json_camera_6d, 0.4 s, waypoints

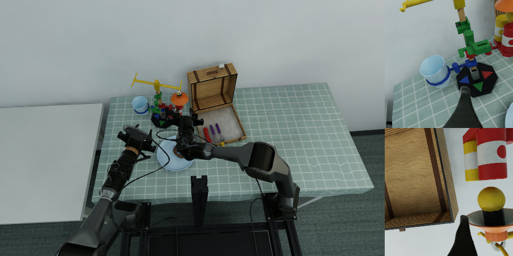R -35 -73 930, -10 -67 74, -98 -4 -17, 47. L -192 8 872, 16 -61 78, 91 40 12, 48. Camera 981, -2 -50 -87
{"right": {"position": [-0.035, -0.073, 0.930], "rotation": [-0.148, 0.745, 0.650, -0.984, -0.044, -0.174], "gripper": 0.047}, "left": {"position": [-0.192, 0.008, 0.872], "rotation": [0.388, -0.686, -0.616, 0.907, 0.402, 0.124], "gripper": 0.048}}

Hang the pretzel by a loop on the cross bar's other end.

{"right": {"position": [-0.010, -0.052, 0.918], "rotation": [-0.411, 0.822, 0.395, -0.888, -0.264, -0.376], "gripper": 0.048}, "left": {"position": [-0.165, 0.014, 0.900], "rotation": [0.677, -0.590, -0.440, 0.705, 0.692, 0.157], "gripper": 0.051}}
